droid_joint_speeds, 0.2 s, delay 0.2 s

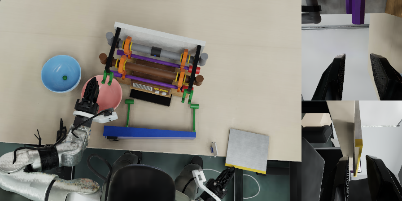R joints 22 -34 47 -16 -12 58 -80, 130 -258 3, 83 -56 -1, 1 -2 100, 21. L joints -32 87 -61 -46 1 52 39, 316 190 151, 99 -11 -2, -2 2 -100, 31. Camera 77 -5 940, 26 3 -97, 13 -99 0

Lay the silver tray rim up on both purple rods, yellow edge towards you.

[-0.06, -0.06, -0.06, 0.03, 0.01, -0.06, 0.10, 0.76, 0.00, 0.00, 0.00, 0.00, 0.00, 0.00, 0.00, 0.62]
